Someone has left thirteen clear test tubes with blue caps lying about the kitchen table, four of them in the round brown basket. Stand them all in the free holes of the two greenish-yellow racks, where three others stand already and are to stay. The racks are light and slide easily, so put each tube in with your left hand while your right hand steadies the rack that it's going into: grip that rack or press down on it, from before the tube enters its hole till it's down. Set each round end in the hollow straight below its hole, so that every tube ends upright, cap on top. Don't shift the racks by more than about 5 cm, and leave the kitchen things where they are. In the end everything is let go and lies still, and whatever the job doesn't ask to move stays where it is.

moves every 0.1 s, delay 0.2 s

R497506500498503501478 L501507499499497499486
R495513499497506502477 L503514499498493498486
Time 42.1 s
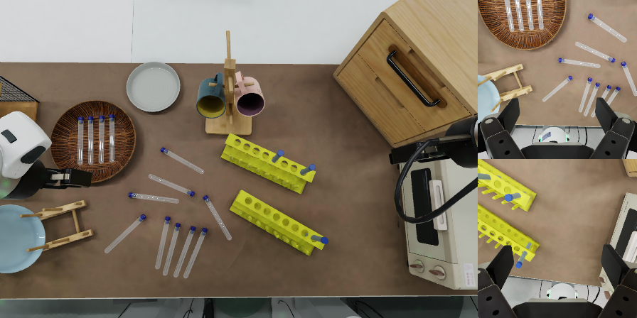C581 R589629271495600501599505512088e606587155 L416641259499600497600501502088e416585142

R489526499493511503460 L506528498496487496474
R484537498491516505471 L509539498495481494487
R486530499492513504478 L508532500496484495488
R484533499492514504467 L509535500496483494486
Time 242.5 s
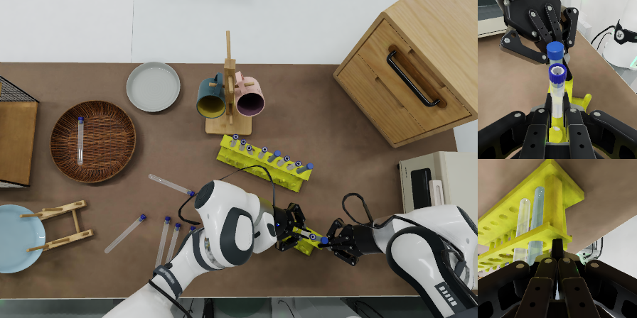C581 R564700218438575477534499406000e609585133 L554694227578556470464500407015e436597170

R502512494
R502512494
R502512494
R502512494
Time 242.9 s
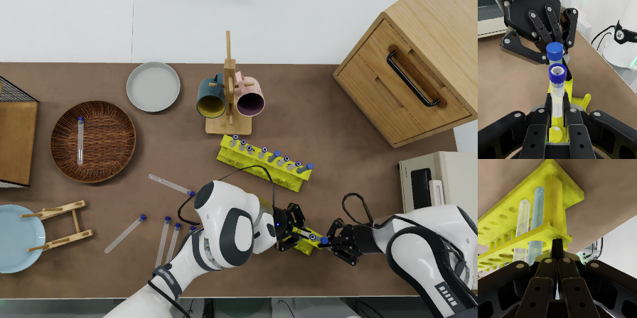C581 R564700218438575477534499406000e609585133 L554694227577556470464500407015e435597170

R502512494
R502512494
R502512494 L501499500500500500514
R502512494 L501499500500500500508
R502512494 L498497501500500500508
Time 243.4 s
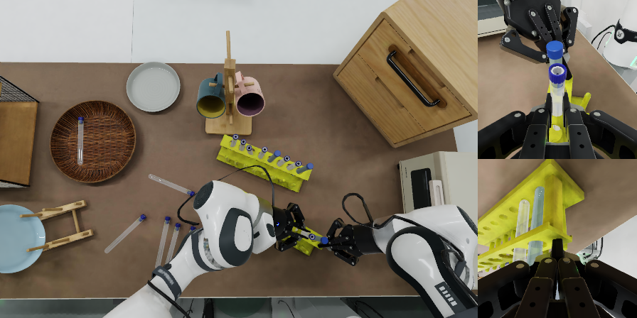C581 R564700218438575477534499406000e609585133 L554694227577556470464500407015e435597170

R502512494 L495494503
R502512494 L491491504
R502512494 L487488504
R502512494 L484488503
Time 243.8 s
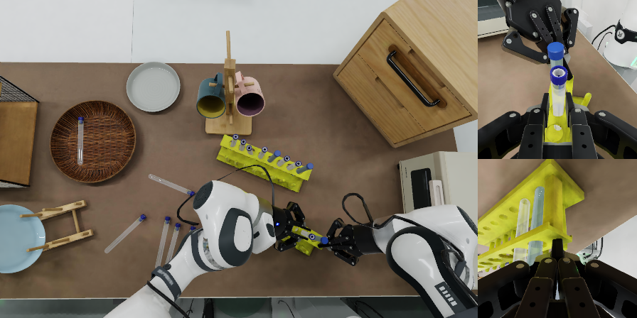C581 R564700218438575477534499406000e609585133 L553693228578556471464501407023e435596169

R502512494 L482489502
R502512494 L475491503497502500500
R502512494 L469492504497502500500
R502512494 L459495504496500503500
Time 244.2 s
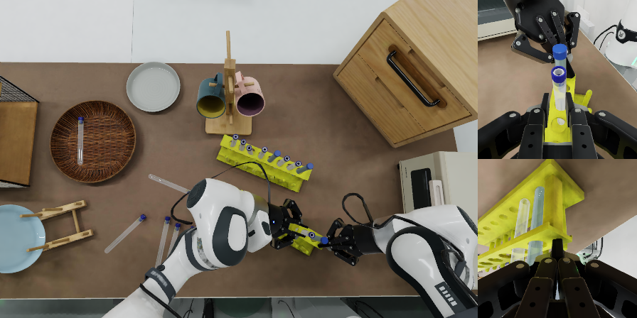C581 R564700218438575477534499406000e609585133 L550690230578556472465502406023e433595167

R502512494 L452497503495499505500
R502512494 L448500500492496511500
R502512494 L446503497488493515500
R502512494 L447505495485491519500
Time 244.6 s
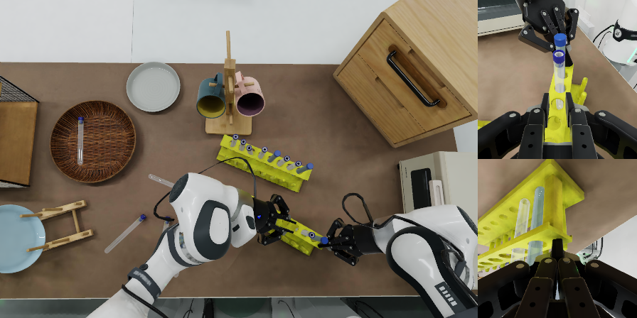C581 R564700218438575477534499406000e609585133 L539689233578557473468499405023e430593164

R502512494 L447507493484489521500
R502512494 L447509492484488522500
R502512494 L447510492484488522500
R502512494 L447512491485488523500
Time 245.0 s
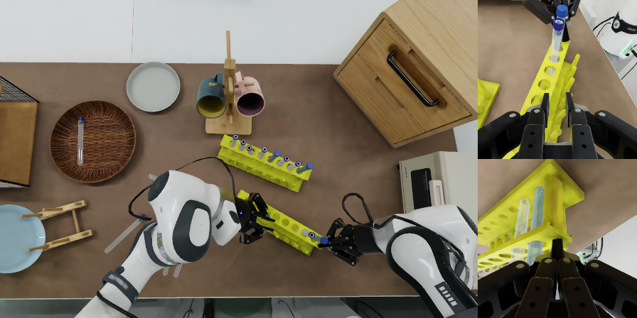C581 R564700218438575477534499406000e609585133 L525691234570566473480482404023e427590159

R502512494 L447513491485488523500
R502512494 L448514490486488524504
R502512494 L448515490486487524500
R502512494 L449516489487487524506
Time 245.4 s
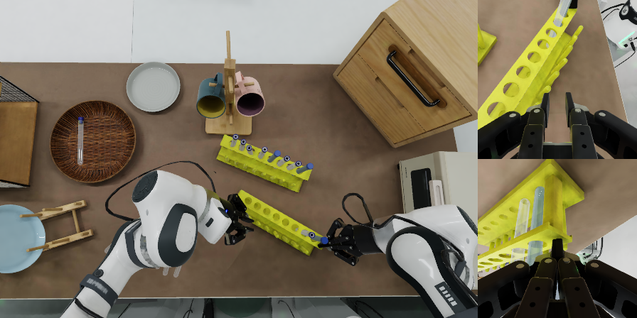C581 R564700218438575477534499406000e609585133 L511694233559576472498467406023e426589155

R502512494 L450516489487487524500
R502512494 L452516488487487524500
R502512494 L454516488488487524500
R502512494 L456516489488487525500
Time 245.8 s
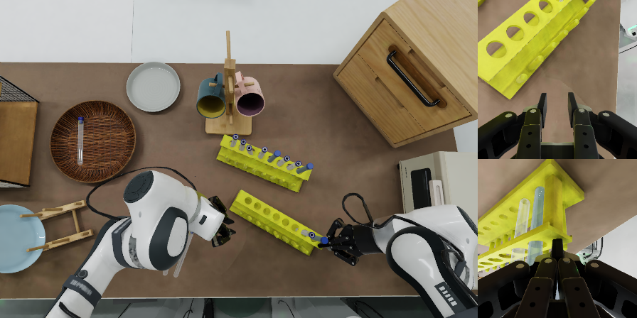C581 R564700218438575477534499406000e609585133 L497699231545584470519459411029e424588153

R502512494 L458515489489487525500
R502512494 L460515489489486525505
R502512494 L462515489490486525505
R502512494 L465515489490486525500
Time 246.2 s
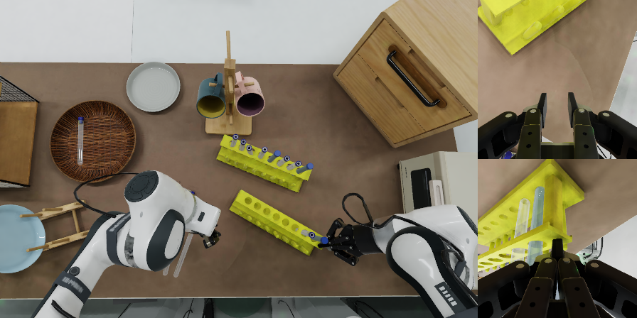C581 R564700218438575477534499406000e609585133 L486703228530589467540457419029e424588152

R502512494 L467515490491486525500
R502512494 L470515491491485525500
R502512494 L473515492491485525500
R502512494 L477515492492485525500
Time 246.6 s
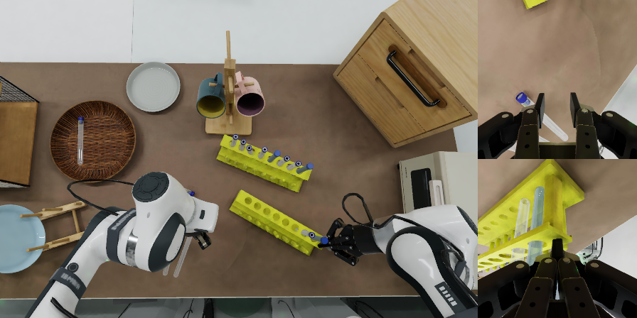C581 R564700218438575477534499406000e609585133 L477707224515592463561462430034e424588153

R502512494 L481515493492485525500
R502512494 L485513495492485525500
R502512494 L488511497493486524500
R502512494 L492508501494490519500
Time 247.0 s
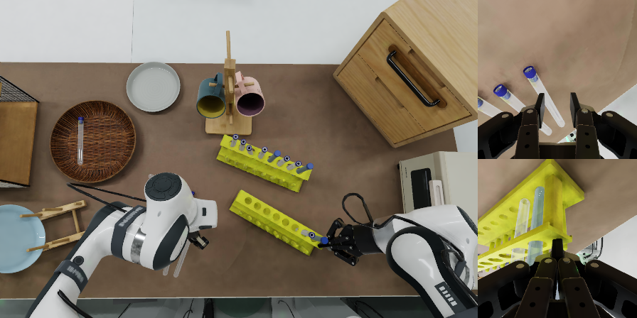C581 R564700218438575477534499406000e609585133 L470711221501591458578473444034e425589155

R502512494 L493507502495490517500
R502512494 L493507502495490517500
R502512494 L493506502495491516500
R502512494 L494506503496491516500
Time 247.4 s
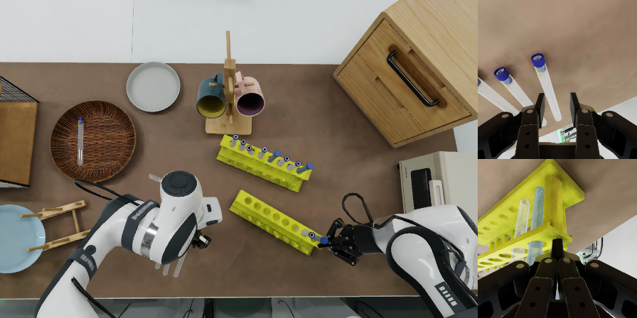C581 R564700218438575477534499406000e609585133 L468713219492588454588485455034e426590159

R502512494 L494506503496491515500
R502512494 L494505503497493513500
R502512494 L495504504497496510500
R502512494 L496503505497498508500
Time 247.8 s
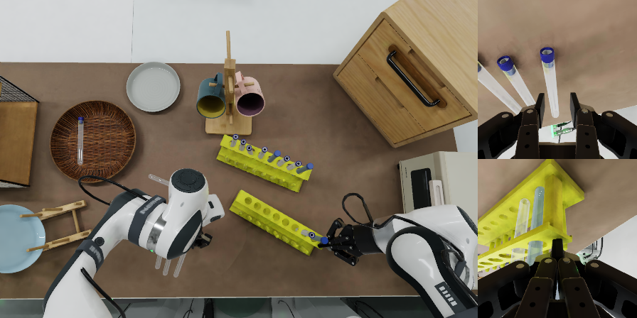C581 R564700218438575477534499406000e609585133 L467714217487586451593494465034e427591162

R502512494 L496502506498500506500
R502512494 L497501507498500505500
R502512494 L497501507498501504500
R502512494 L497500506498501504500
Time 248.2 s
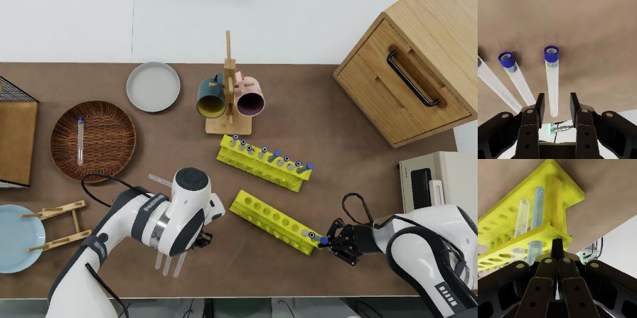C581 R564700218438575477534499406000e609585133 L466715217485585449594497467034e427592164

R502512494 L498501506499501503500
R502512494 L500502504
R502512494 L501501502
R502512494
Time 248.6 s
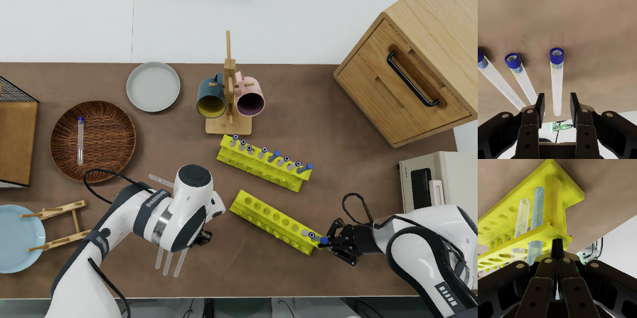C581 R564700218438575477534499406000e609585133 L466715219482584449594500467034e427593165

R502512494
R502512494
R502512494
R502512494
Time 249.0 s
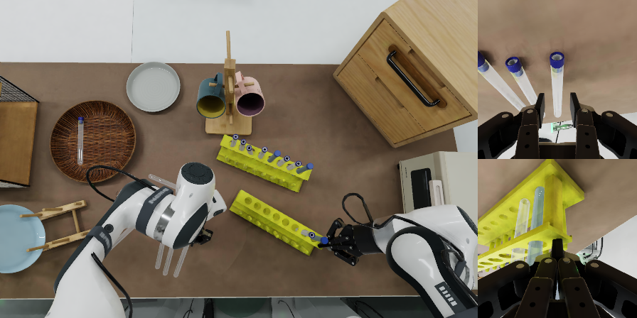C581 R564700218438575477534499406000e609585133 L466715219482584448594500466034e428593167

R502512494
R502512494
R502512494
R502512494 L499499499
R502512494 L498499499
R502512494 L498505499
R502512494 L497512498
R502512494 L497518498
R502512494 L498523499
R502512494 L500525502
R502512494 L501526503
R502512494 L502523504
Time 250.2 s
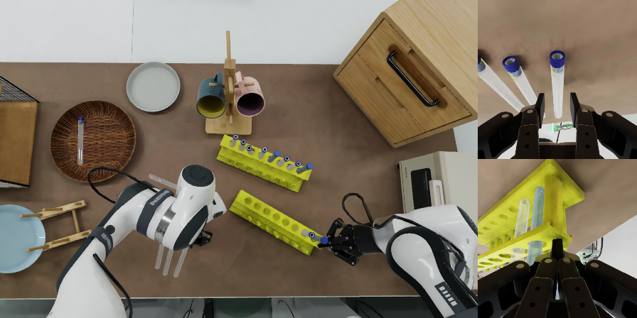C581 R564700218438575477534499406000e609585133 L465718218481583448594500466034e428594167

R502512494 L502521504
R502512494 L502518504
R502512494 L502516504
R502512494 L502513504501500499467
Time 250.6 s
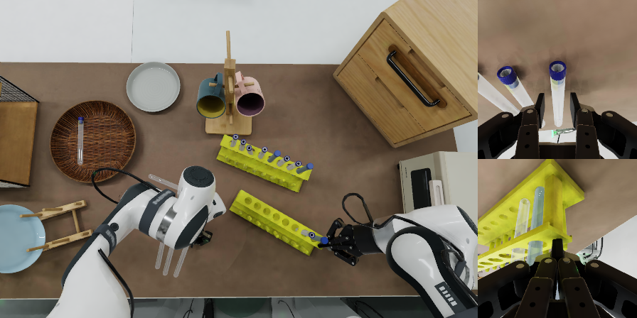C581 R564700218438575477534499406000e609585133 L465721217481583448594500466034e428595169

R502512494 L502512504501500499467
R502512494 L502510504501500499470
R502512494 L502510505501499499486
R502512494 L504501506501499499486
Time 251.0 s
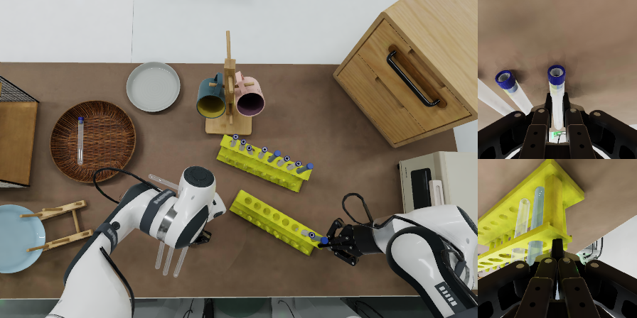C581 R564700218438575477534499406000e609585133 L465722217481583447594500466015e428595170

R502512494 L505491507501499499486
R502512494 L508479508502500498490
R502512494 L511468509
R502512494 L516455507502503494490
R502512494 L519445505503506491490
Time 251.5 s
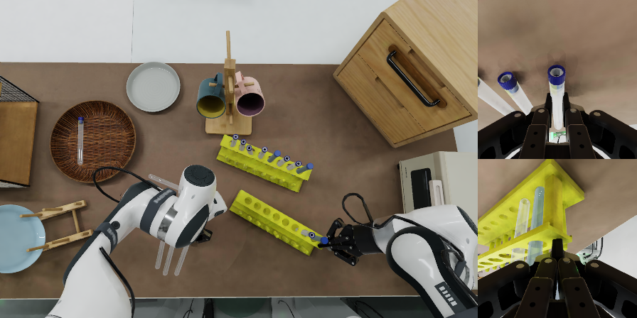C581 R564700218438575477534499406000e609585133 L467720220481584449594500466015e428594168

R502512494 L525442503504510486490
R502512494 L528441501505513482490
R502512494 L531444500506515480490
R502512494 L533446499506516479490
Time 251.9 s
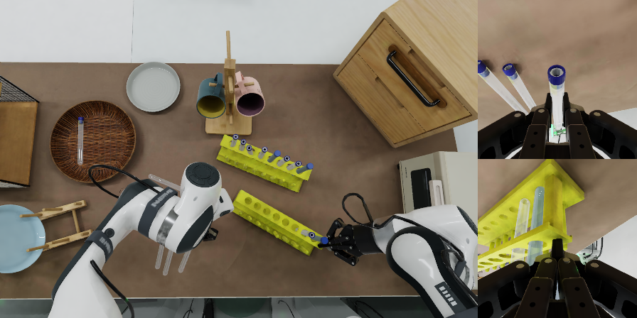C581 R564700218438575477534499406000e609585133 L474707223486589456591494459015e428591162

R502512494 L536450500507516478490
R502512494 L539454501507516477490
R502512494 L542457504508516477490
R502512494 L543460505509517477490
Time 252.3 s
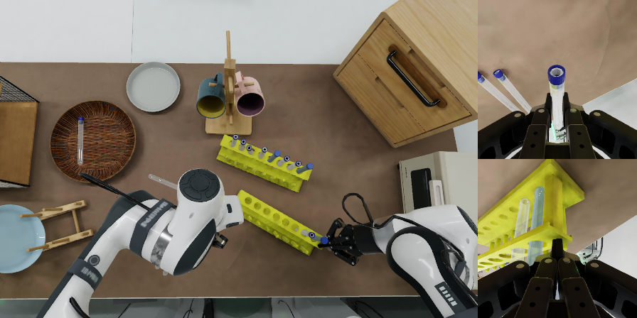C581 R564700218438575477534499406000e609585133 L484692224497593464581481445015e427588153

R502512494 L545462506509517477490
R502512494 L547464505509517478490
R502512494 L548466505509517478490
R502512494 L549467505509517478490
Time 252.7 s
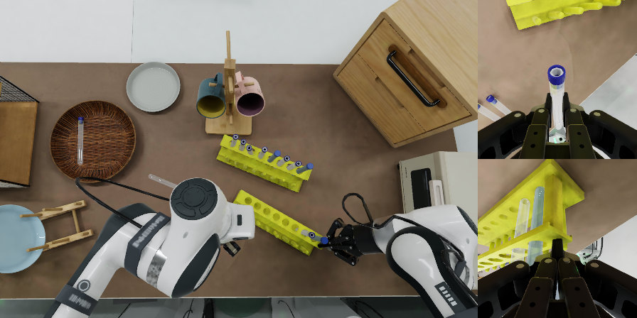C581 R564700218438575477534499406000e609585133 L497682226511595472566472431015e426587147

R502512494 L549470505509517478490
R502512494 L549472505509517478490
R502512494 L547474505509517478490
R502512494 L546476504509517478490
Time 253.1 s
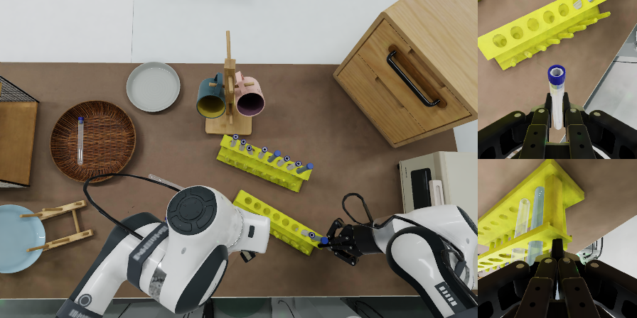C581 R564700218438575477534499406000e609585133 L510674227526594478548468418015e426586144

R502512494 L544478504509517478490
R502512494 L543480504509517478490
R502512494 L541483505509517478490
R502512494 L540486505509517478490
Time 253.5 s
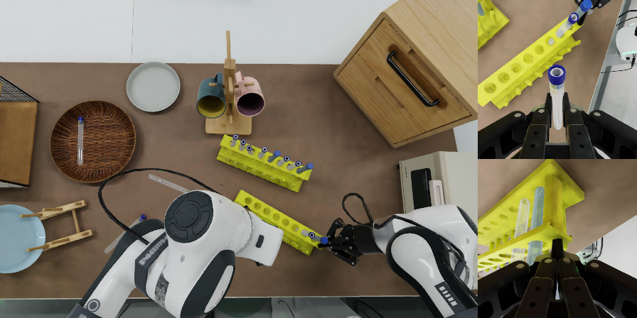C581 R564700218438575477534499406000e609585133 L522668228541589481527468409015e427586144

R502512494 L538489506509517478490
R502512494 L537491506509517478490
R502512494 L535493506509517478490
R502512494 L534495506509517478490
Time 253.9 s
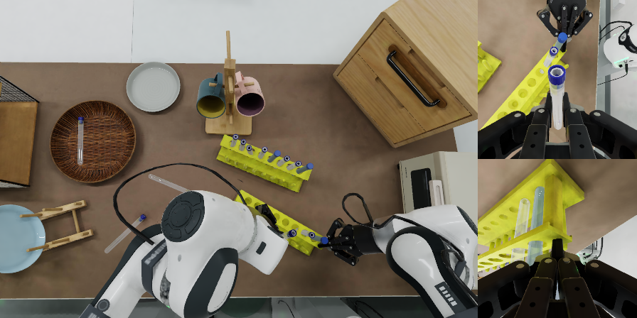C581 R564700218438575477534499406000e609585133 L532665229555581481506473404015e427587146

R502512494 L532496507509517478490
R502512494 L530497507509517478490
R502512494 L527498507509516478490
R502512494 L525498508509516478490
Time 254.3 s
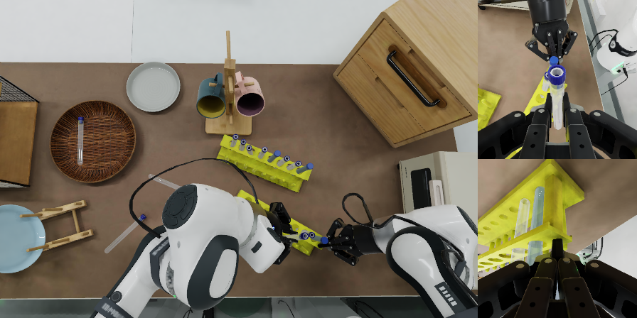C581 R564700218438575477534499406000e609585133 L539665229566571477485483403015e428588150

R502512494 L521500508508514480490
R502512494 L518501508507512482490
R502512494 L514502507504508487490
R502512494 L511502505502506490490
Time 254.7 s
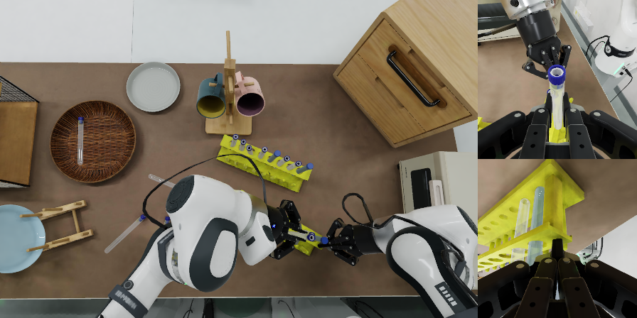C581 R564700218438575477534499406000e609585133 L545666230574561472469495405015e429589155

R502512494 L509501504501504492490
R502512494 L508501504500503494490
R502512494 L506501504500501495490
R502512494 L505501504500501496490
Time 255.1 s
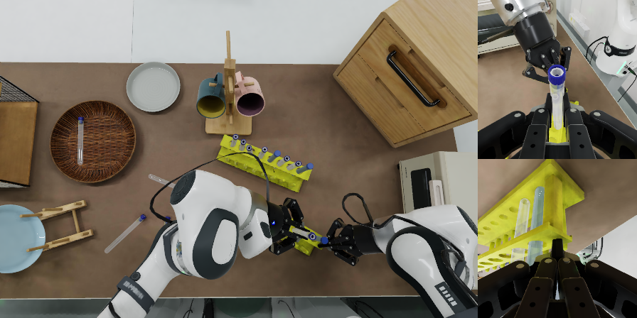C581 R564700218438575477534499406000e609585133 L546669230576558470464499407015e430590158

R502512494 L505499505500500496490
R502512494 L504497505500500496490
R502512494 L504496505500500496490
R502512494 L504495505500500496490
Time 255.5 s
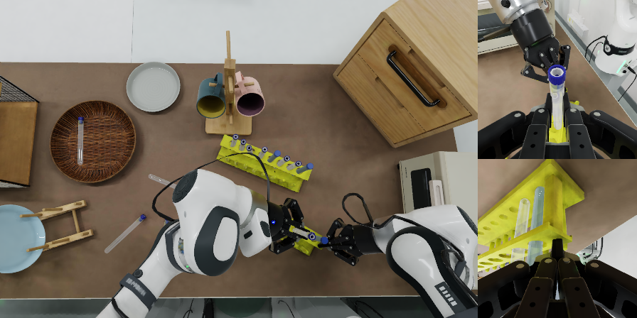C581 R564700218438575477534499406000e609585133 L547671230576558469463499407015e430591159

R502512494 L504495505500499496490
R502512494 L504495505500499496490
R502512494 L504496504500500497490
R502512494 L503497503
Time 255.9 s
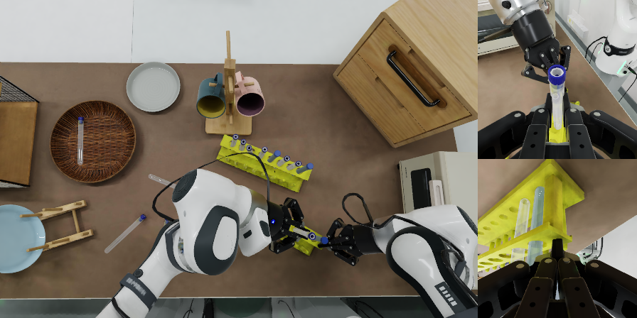C581 R564700218438575477534499406000e609585133 L547670230577557470463500407015e430591160

R502512494 L502498502
R502512494
R502512494
R502512494
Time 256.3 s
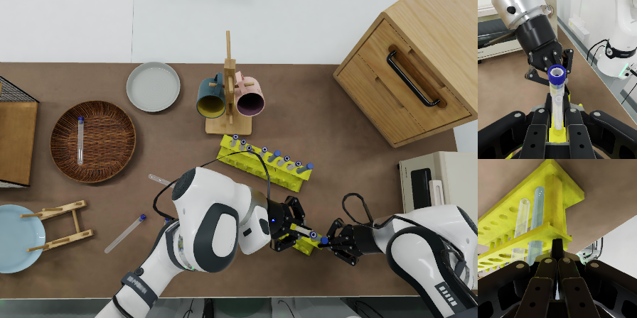C581 R564700218438575477534499406000e609585133 L548670231578555470463501407015e430591160

R502512494
R502512494
R502512494 L499503499
R502512494 L498505499500499500490
R502512494 L498508499
R502512494 L498511499
R502512494 L498514499
R502512494 L498515499
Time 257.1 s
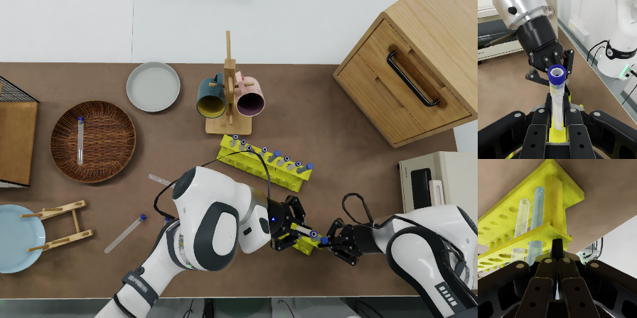C581 R564700218438575477534499406000e609585133 L548670231578555469463500407015e430592161

R502512494 L498516499
R502512494 L498517499
R502512494 L499519500
R502512494 L499521500
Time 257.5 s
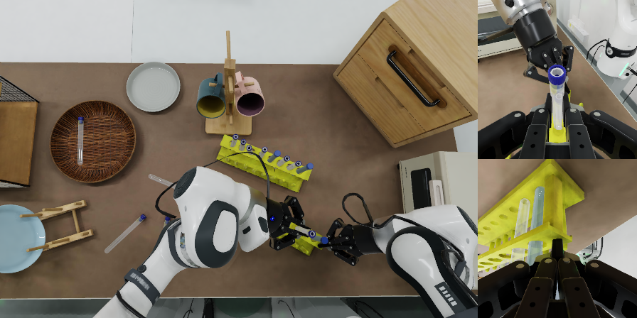C581 R564700218438575477534499406000e609585133 L548674231578554469463500407015e431592163

R502512494 L499523500
R502512494 L499526499
R502512494 L499527499
R502512494 L499527499
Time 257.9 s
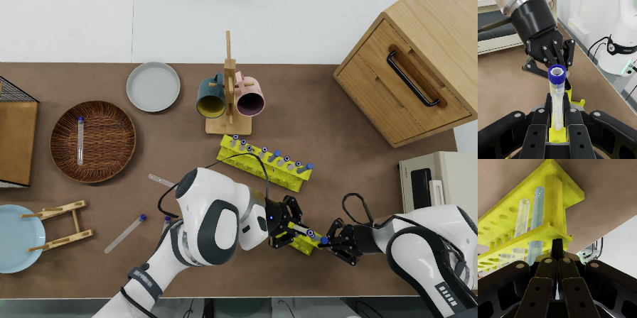C581 R564700218438575477534499406000e609585133 L548678231578554469463500407015e431593165

R502512494 L499526499
R502512494 L498526499
R502512494 L498520499
R502512494 L498518499
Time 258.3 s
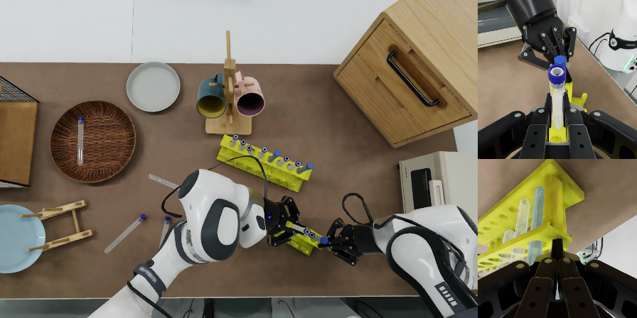C581 R564700218438575477534499406000e609585133 L548685231578554469463500407015e432595167

R502512494 L498516499
R502512494 L498515499
R502512494 L498515499
R502512494 L498515499
